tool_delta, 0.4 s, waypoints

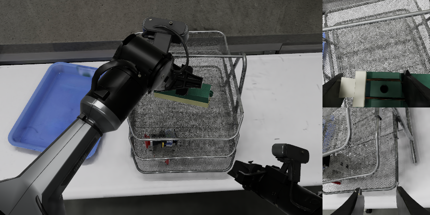R 184 612 268, -43 58 70, 84 54 6, 36. L 9 459 400, 16 81 57, 97 -1 -26, 60. Camera 735, 0 82 58, 100 0 0

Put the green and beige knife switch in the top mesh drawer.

R508492499503504494499 L468498551500500499460
